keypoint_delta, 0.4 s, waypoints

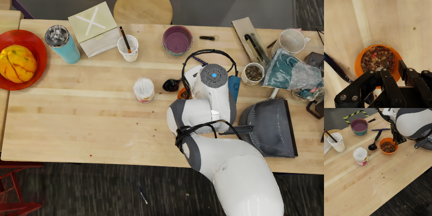R 138 1034 246, 2 100 1, -25 1 -97, 24. Camera 1130, 0 98 22, 100 0 0

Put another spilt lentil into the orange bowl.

R534553424495502492498500501
